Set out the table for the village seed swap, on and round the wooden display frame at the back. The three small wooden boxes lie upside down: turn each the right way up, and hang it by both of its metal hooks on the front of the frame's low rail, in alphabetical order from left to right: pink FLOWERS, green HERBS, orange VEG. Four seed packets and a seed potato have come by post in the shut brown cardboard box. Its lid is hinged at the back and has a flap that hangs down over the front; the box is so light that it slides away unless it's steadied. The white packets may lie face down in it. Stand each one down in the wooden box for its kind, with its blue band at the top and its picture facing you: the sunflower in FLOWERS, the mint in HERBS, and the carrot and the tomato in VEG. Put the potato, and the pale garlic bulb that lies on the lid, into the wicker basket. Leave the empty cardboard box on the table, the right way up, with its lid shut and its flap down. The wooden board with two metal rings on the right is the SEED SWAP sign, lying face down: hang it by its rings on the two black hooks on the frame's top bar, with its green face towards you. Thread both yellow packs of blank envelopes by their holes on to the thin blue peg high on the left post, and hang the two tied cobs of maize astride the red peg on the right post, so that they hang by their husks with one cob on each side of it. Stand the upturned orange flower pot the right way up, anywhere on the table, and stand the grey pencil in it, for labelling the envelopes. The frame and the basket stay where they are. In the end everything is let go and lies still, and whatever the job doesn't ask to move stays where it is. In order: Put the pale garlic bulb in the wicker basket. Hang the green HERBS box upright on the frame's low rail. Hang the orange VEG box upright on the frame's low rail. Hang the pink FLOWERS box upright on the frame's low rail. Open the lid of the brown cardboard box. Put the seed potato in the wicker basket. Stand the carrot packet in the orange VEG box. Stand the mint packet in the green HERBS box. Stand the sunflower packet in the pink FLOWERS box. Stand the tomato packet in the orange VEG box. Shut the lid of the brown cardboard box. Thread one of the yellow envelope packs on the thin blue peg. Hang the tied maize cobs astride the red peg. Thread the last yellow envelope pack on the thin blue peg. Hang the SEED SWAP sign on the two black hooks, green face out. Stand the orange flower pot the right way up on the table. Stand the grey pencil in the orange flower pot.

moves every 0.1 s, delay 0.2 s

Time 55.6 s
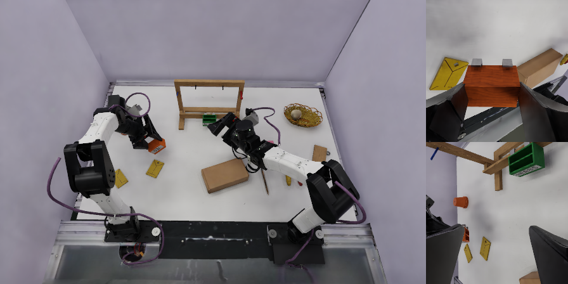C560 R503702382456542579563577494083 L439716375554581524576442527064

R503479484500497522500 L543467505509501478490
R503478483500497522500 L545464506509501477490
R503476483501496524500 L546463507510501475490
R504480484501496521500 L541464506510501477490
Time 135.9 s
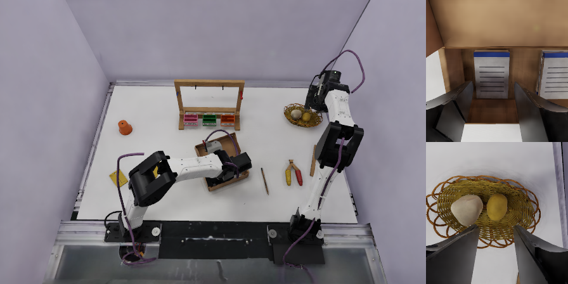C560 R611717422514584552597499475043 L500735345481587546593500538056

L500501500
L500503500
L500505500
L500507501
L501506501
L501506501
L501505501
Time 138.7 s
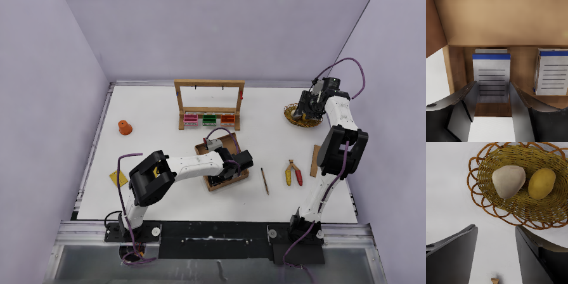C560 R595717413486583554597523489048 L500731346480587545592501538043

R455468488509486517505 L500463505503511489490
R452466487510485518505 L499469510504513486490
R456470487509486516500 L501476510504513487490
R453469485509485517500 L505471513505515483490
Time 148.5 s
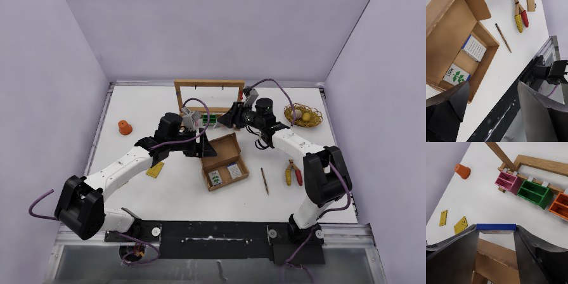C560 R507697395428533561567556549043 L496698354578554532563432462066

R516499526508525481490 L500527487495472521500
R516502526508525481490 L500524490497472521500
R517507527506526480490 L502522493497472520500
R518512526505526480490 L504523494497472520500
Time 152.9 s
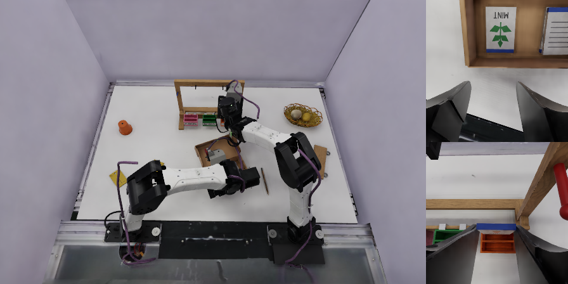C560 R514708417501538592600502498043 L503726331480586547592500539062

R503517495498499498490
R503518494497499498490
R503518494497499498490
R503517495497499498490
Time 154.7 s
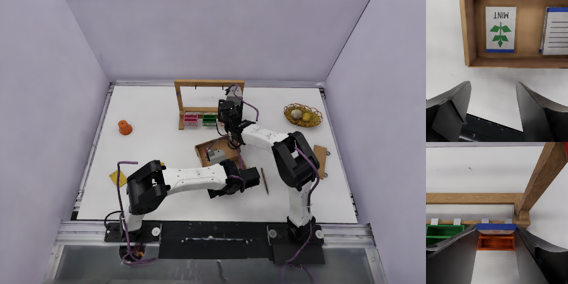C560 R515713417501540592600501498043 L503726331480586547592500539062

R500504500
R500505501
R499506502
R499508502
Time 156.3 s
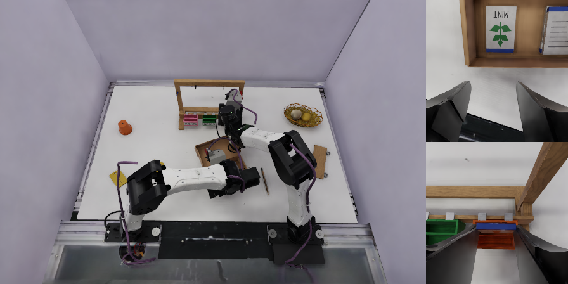C560 R515720416501540591600501498043 L503726331480586546592500539062

hold
R499500501501500500514
R499500500501500499514
R499499500500500499512
hold
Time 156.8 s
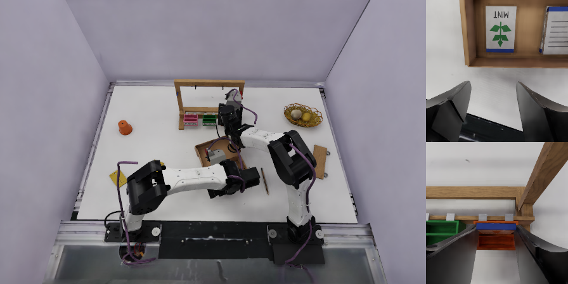C560 R515720416501540592600501499049 L503726331480586546592500539062

R500492497
R500485495
R501472491
R502458487
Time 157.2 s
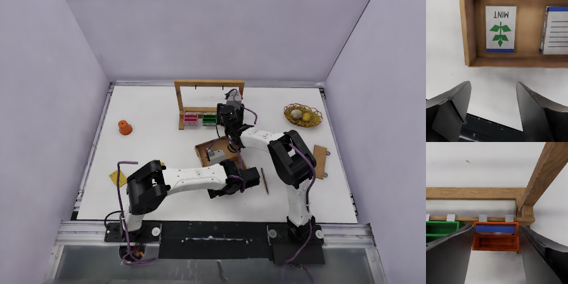C560 R515720416501540592600501499056 L503726331480586546592500539062

R510448480502498501500
R518441476503495502500
R517453478503495502500
R522470476501492500500
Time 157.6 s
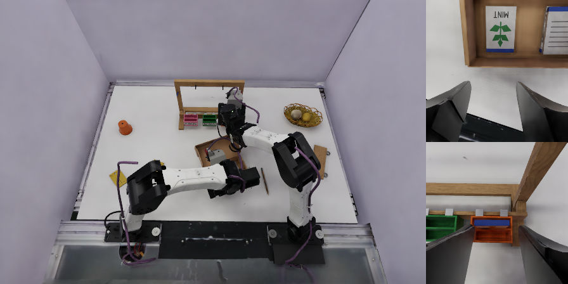C560 R517714413501542591600499499056 L503726331480586546592500539062

R528484475499491499500
R534491469498489498500
R523483478501491500500
R520475479503490502500
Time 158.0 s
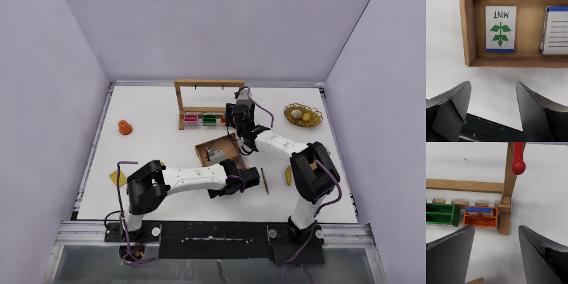C560 R525708406496542591600499505056 L503726331480586546592500539062

R519476478503488502500
R527481472501487501500
R521481479502489501500
R519480477502488501500
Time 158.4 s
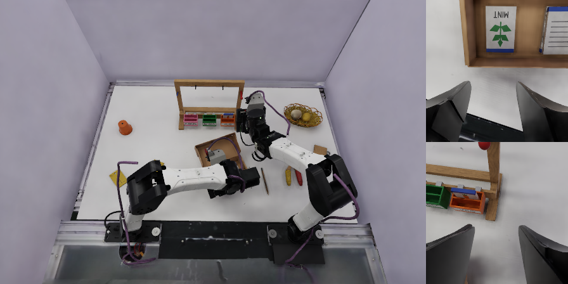C560 R534705399489542590599499513056 L503726331480586546592500539062

R519486474501487500500
R527490467499486499500
R520489474499488500500
R518488473500487500500 L499500504
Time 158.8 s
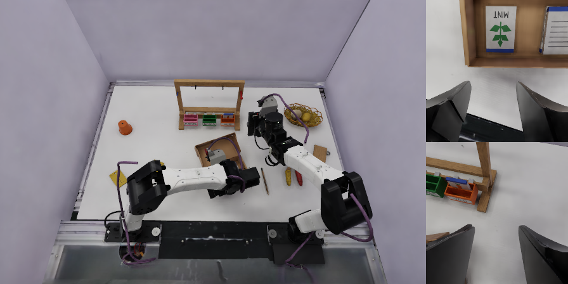C560 R543701393482540590598499520056 L503726331480586546592500539062

R517491471499485500500 L498500508499500500500
R523496467497485499500 L498499510
R518494472498487499500 L498499510
R510494475498487500500 L498499515498501499500
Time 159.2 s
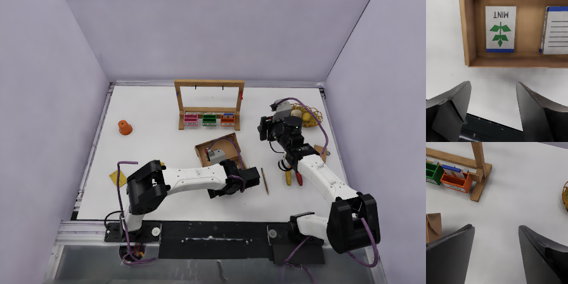C560 R552697386475539588596499528056 L503726331480586546592501539062

R505499476497487500500 L498499518497501499500
R506501477497489500500 L498499519497501498500
R506499479498490500500 L499499518
R502498481498491500500 L500500513
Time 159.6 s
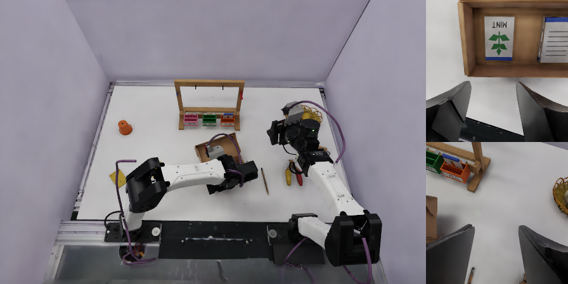C560 R559694381469540586594498535056 L502725336480587545592501539062

R499499485498492501500 L501500509
R498500487498494501500 L501500509
R497500489498495501500 L500500510498501499500
R498498489499495501500 L500500511
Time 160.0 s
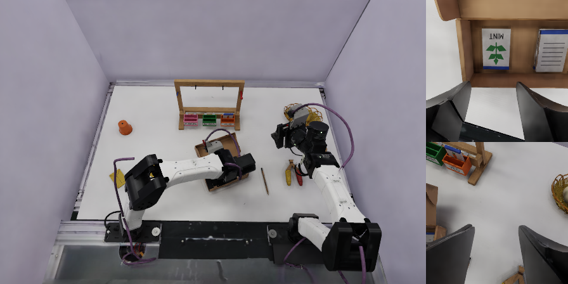C560 R562694378465540584592498539056 L501725339481588544592500539062

R499498490499496501500 L499500512
R499498491499496501500 L500500510
R497498492499497501500 L501500506
R496498492499497501500 L501500504
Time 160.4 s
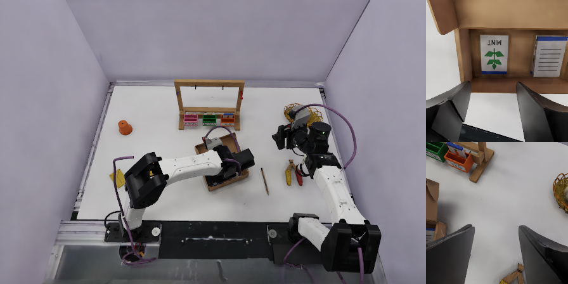C560 R563694377463541584591498541056 L501725342481589543592500539062

R496498493499497501500 L501500503
R496497493499497501500 L501501502
R497497495 L501501503
R498498497 L501501502
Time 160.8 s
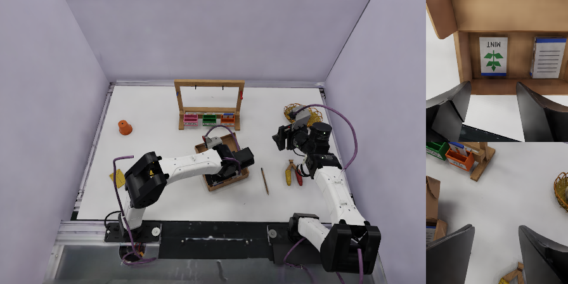C560 R563694376462541583591498542056 L501725343482589542592501538062

R499498499 L500500502
R500498500
R500497501
R500497502
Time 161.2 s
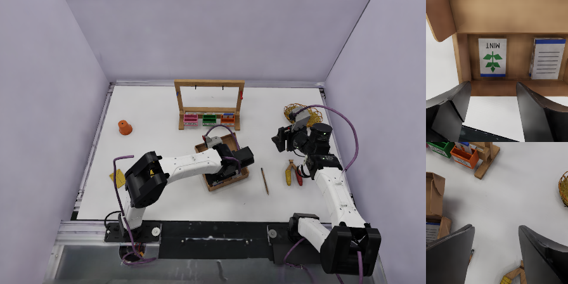C560 R562695374460542581590500544056 L501725343482589542592501538062

R501497502
R501497502
R500497502
R500497502
R500497502
R500497502
R500497502
R500497502
R500497502
R500498501
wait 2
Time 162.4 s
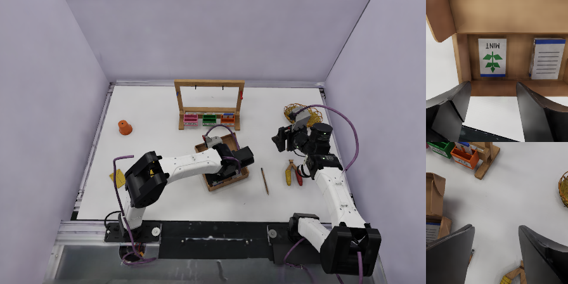C560 R562694374460542582590500544056 L501725343482589542592501538062

hold
L499505503
L497511507
L495518511
L492525512
L491527509
L493526506
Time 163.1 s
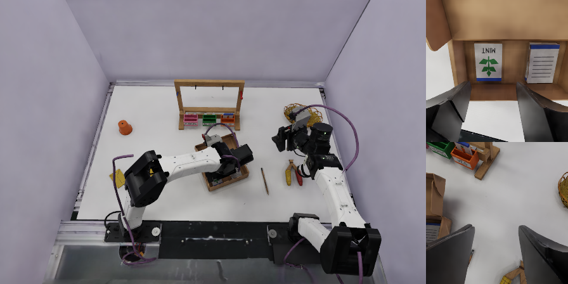C560 R562694374460542582590500544056 L501726346484589543592498539062

L494524504
L494521503
L493520502
L493520502
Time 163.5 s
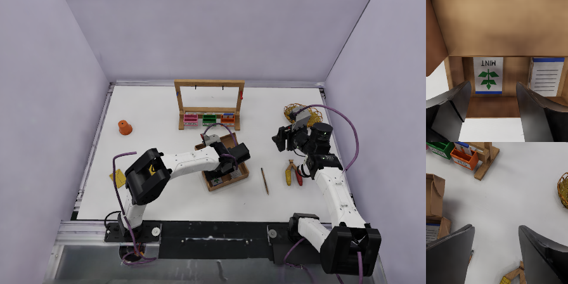C560 R562694375460541582590499544056 L500731349484589543592498539062

L493518501498500502500
L493518500498500503500
L493518500498500503500
L493516498498501503500
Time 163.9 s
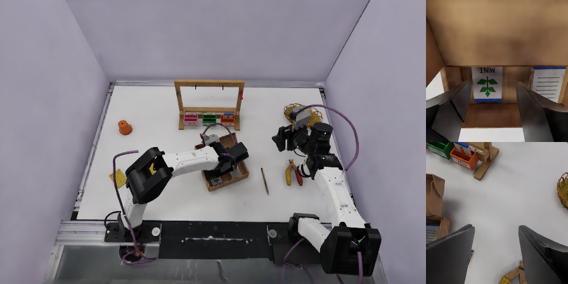C560 R562694375460541582590499544056 L500733351484589543592497539062

L493515497498501503500
L493513497498501503500
L493511496498500503500
L493511496498500503500
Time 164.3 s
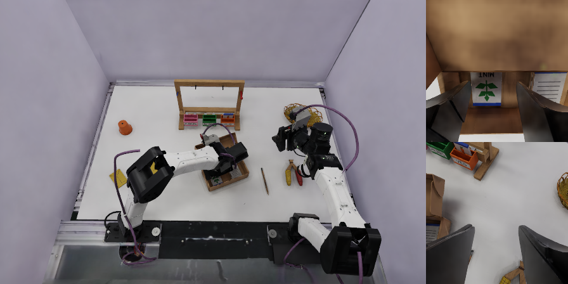C560 R562694375460541582590499544056 L500735351484589544592497539061

L493511496498500503500
L493511496498500503500
L496507498
L498503499
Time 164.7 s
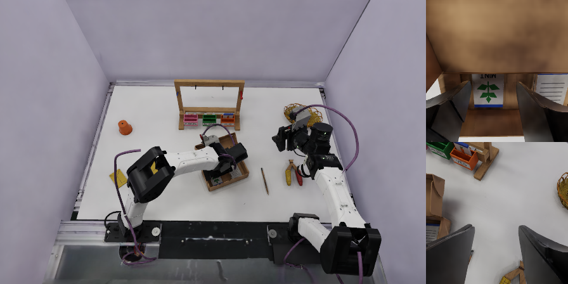C560 R562694375460541582590499544056 L499736351483589543592499539061

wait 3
L500501500
L500503500
L501504500
L500506499
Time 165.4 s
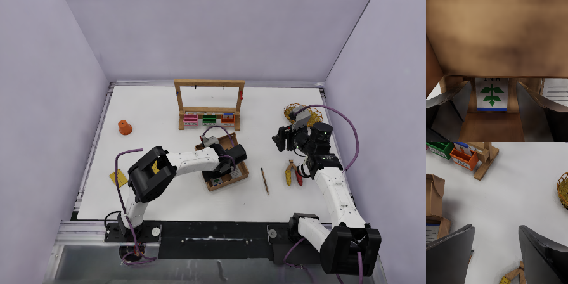C560 R562694375460541582590499544056 L498738351482589542592500539061

L500506499
L500506499
L499505499
L499504498
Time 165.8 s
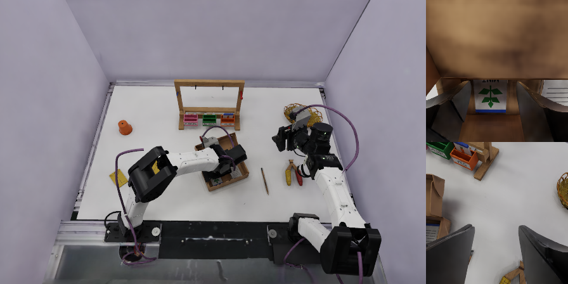C560 R562694375460541582590499544056 L498739351483589542592500539061

L499503498
L499503498
L499503498
L499503498
L498502498
L499501498
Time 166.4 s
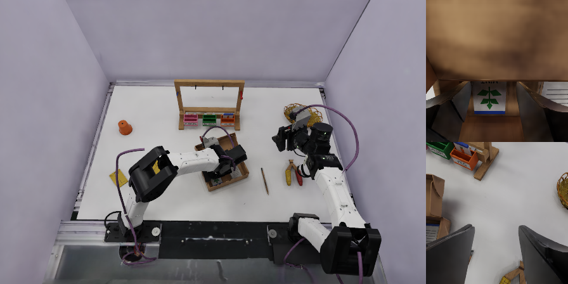C560 R562694375460541582590499544056 L498739351483589542592499539061

L499500498
L499500498
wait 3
R497499500500502504500 L499500500500500500470
R493498499500504507500 L499500500500500500470
R486495498500507514500 L500492499500500500479
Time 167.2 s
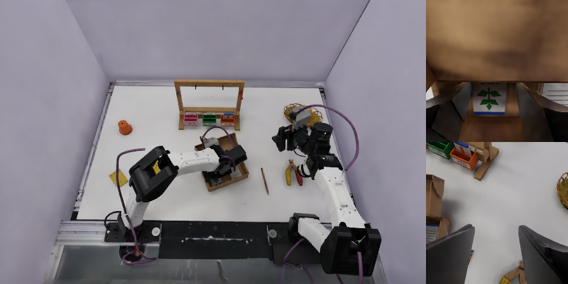C560 R562694375460541582590499544056 L498740351482589542592500539057

R480493498499509519500 L501485498500500499489
R478490499499511522500 L502470497500500499489
R479489500499512522500 L503455497501500498489
R484490501500511520500 L507447499502500496490
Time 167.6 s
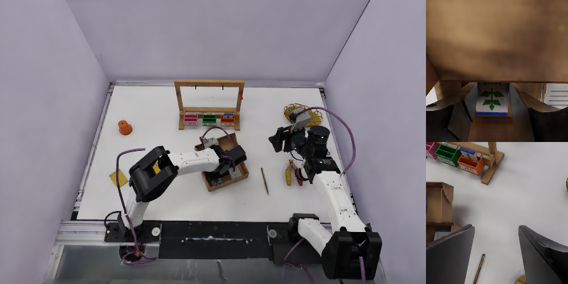C560 R558693373460537584591510540056 L497740350481589541592502539043

R486491502500511519500 L509438502505499493490
R487491502500511518500 L508433503506498491490
R486490502500511518500 L506432503506498491490
R486490502500511518500 L505431504507497490490
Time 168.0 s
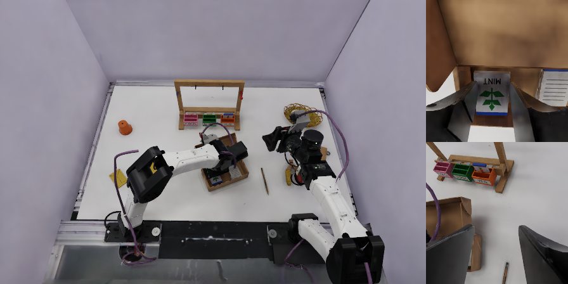C560 R552692372461531587591527531056 L497731350479589540592503539043

R487490502500511518500 L504432506508497490490
R488490502500512518500 L502432507508497490490
R492492502500510514500 L501444506507497491490
R492491503500510514500 L499444507508497491490
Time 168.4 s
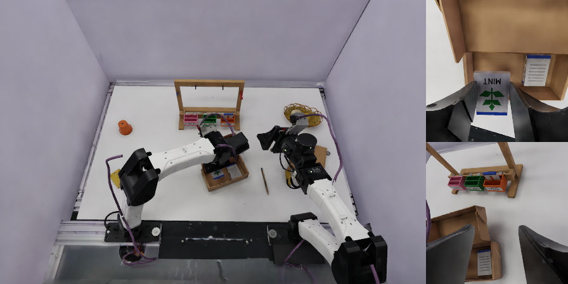C560 R547690372463527589588541524056 L498716350483589543591497541043

R491492503500510514500 L498442507508496491490
R488492502500510516500 L499435509509496490490
R491494502500509513500 L499442510509496490490
R491494502500510514500 L496441510510495490490
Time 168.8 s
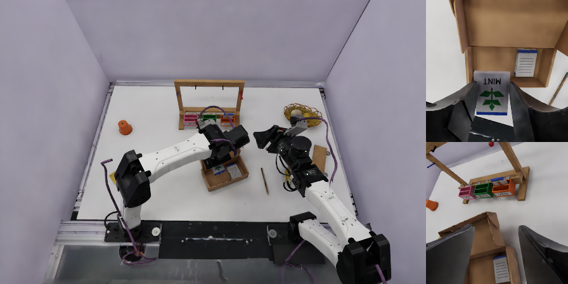C560 R543689371467523591584552517056 L499705351487588545590492542043

R489493502500511516500 L492441511510494490490
R486494501500511517500 L493439513511494489490
R482494502500513520500 L493436516514493486490
R480495503499515522500 L491437518515492485490
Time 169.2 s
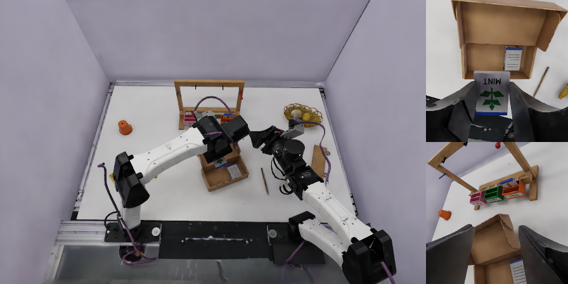C560 R538688370470519593577563512056 L499693352492587548588484544043

R476496503499517525505 L490441520518490482490
R476496503499518526505 L490444523520489480490
R478494503499520527506 L491454526522488477490
R479493504499520528500 L494463529523487475490
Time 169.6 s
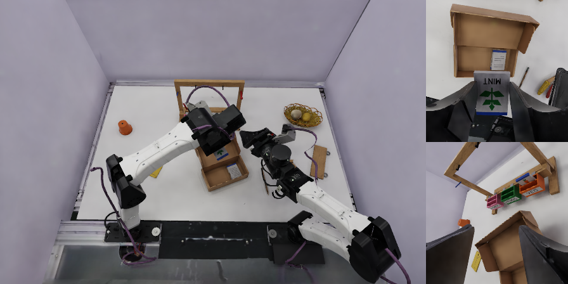C560 R529687369474516595565576505059 L498682355498584554584472547043

R479491504499520528505 L497470532524487474490
R477488504500521529500 L502470535526487472490
R475482505501521530505 L504467537527486470490
R474478505502521531500 L504463538528486469490
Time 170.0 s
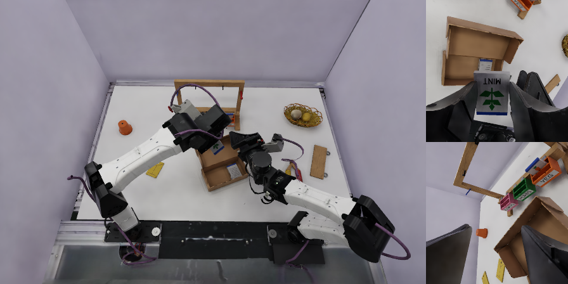C560 R519690367483515597547588494065 L494680358504577564574455550043

R477479505502520530500 L504459539529486468490
R479483504502518527500 L503457538529486468490
R485487502501514521500 L503455537530486467490
R492490503501511515500 L502455537530485467490
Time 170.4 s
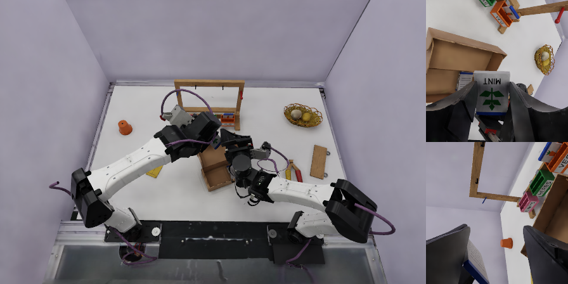C560 R509688367494513599522597489068 L493682365510565575559435549043

R499492503501508509500 L500460536530485466490
R500495503500506504500 L499464535530485466490
R499497502500504501500 L497473533529486467490
R497498502500503500500 L497474530528487468490
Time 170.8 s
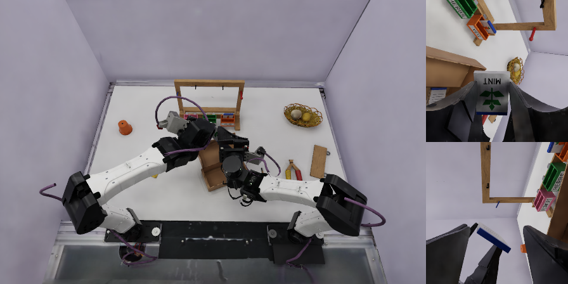C560 R507685368501511599506599489068 L493684372513549586540418541043

R497499501 L497471527526488470490
R496497501 L497473523522489475490
R497498501 L499473520520491478490
L498472517518492480490
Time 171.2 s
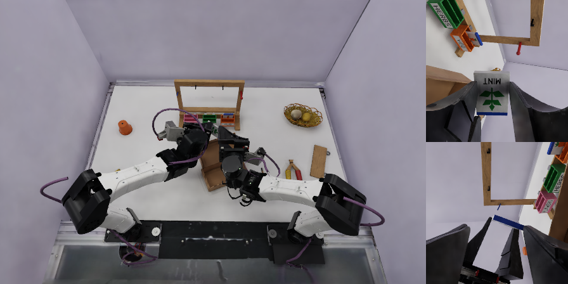C560 R507685368503511599504599489068 L492690377512534593520407531043

R501503500 L497473515516493482490
R501504500 L496474513514494484490
R500502500 L495475512513494485490
L495476510512495487490
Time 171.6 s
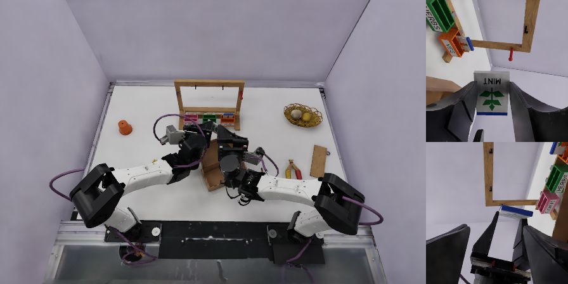C560 R506684368504510599505599489068 L493692380511524596510403523043

L495478509511495488490
L495479509511495488490
L495478508510495489490
L495477507509496490490
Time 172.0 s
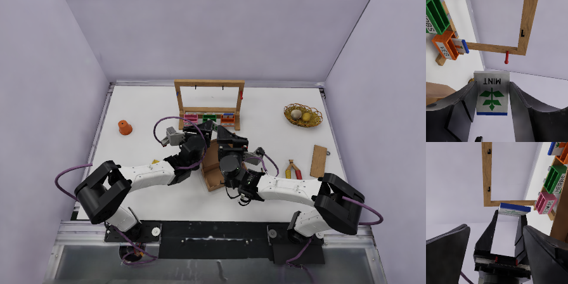C560 R506685368504511599505599489068 L493693382510520598504402519043

L495474506508496491490
L495474505508497491490
L495476505507497492490
L495476505507497492490
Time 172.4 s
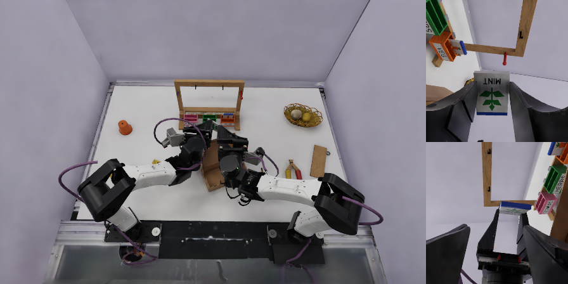C560 R506685368504511599505599489068 L493694382509518598502402517043

L496478504506497493490
L498482503505498495490
L499485501504499496490
L500489501503500497490
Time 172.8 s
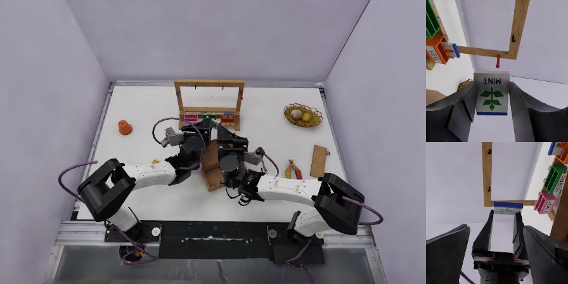C560 R506685368504511599505599489068 L492691384507514599498401514043

L500492500
L501494500
L501496499
L501497499
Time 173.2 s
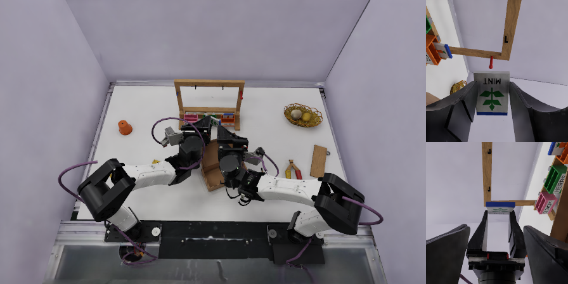C560 R506685368504511599505599489068 L492689384507511599495401511043

L501498500
hold
hold
hold
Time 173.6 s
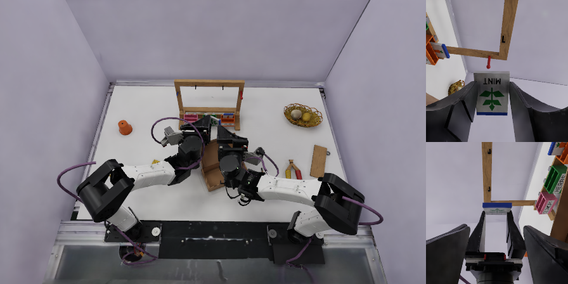C560 R506685368504511599505599489068 L491688384507510599494401511043

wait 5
L501502500
L501502500
L501502500
R497500504 L501502500
R494501509
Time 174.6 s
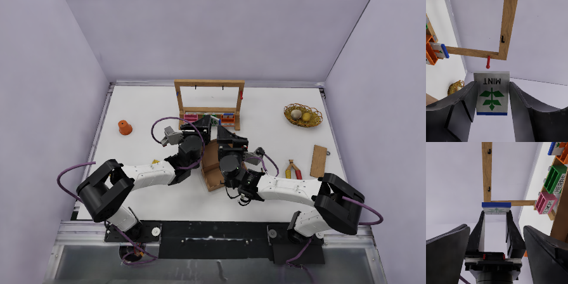C560 R506685368504511599505599489068 L492688384507510599494401511043

R491501514501500500500
R490501518
R493500521502500500500
R497499522
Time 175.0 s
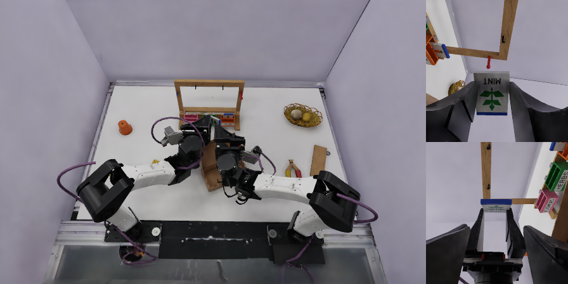C560 R503685370503511599506599489068 L492688384507510599494401511043

R500498518
R501497515
R501496513
R502497513
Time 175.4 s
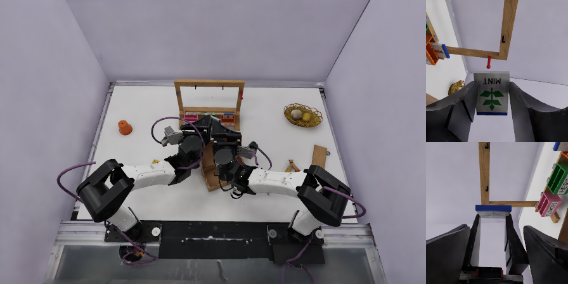C560 R501687375504510599506599490068 L492688384507510599494401511043

R502499513
R503499511
R503499511
R503498510
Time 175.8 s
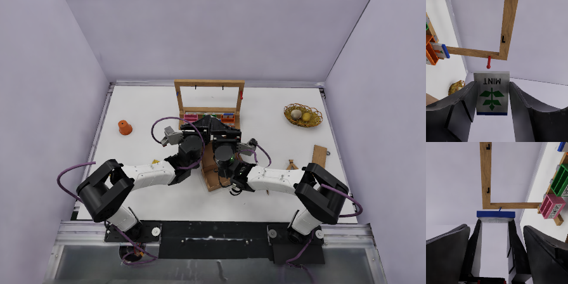C560 R501686378503510599506599490068 L492688384507510599494401511043

R503498509
R503499506
R503499505
R504499504
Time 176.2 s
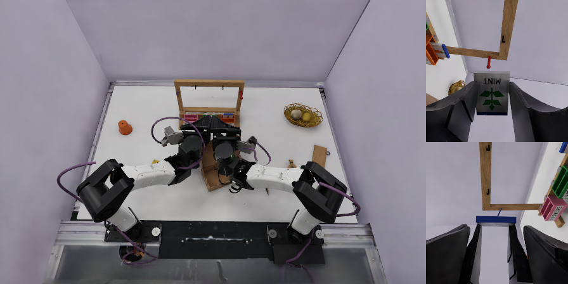C560 R501686380503510599506599490068 L492688384507510599494401511043

R504499504
R504499504
R502500502
hold
